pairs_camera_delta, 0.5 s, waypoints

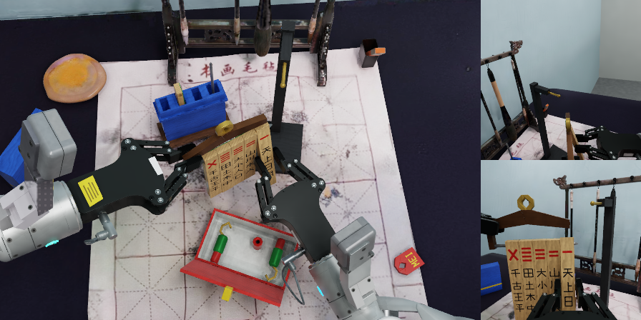R 38 2 705, -50 -84 21, 86 -47 20, 18. L -57 -3 622, 84 -35 41, 50 79 -35, 8. Camera 808, 0 -41 -91

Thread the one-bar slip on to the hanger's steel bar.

R: position x=-11 y=+6 z=-2 rotation rx=+0.0 ry=+0.0 rz=-0.1 grip=-18 | L: position x=+0 y=+0 z=+0 rotation rx=+0.1 ry=-0.2 rz=-0.1 grip=-8
